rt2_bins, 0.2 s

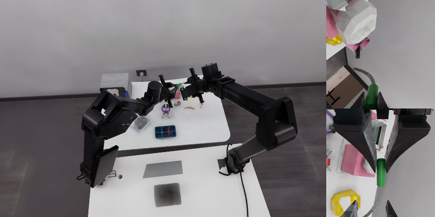R 377 -142 198, 52 48 -71, 68 26 68, 29. L 402 -91 168, 61 -71 -36, 67 22 71, 12. Camera -115 12 931, 46 -3 -89, -10 -100 -2

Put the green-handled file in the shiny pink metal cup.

0 128 128 128 128 128 128 173 127 127 125 129 130 128 255
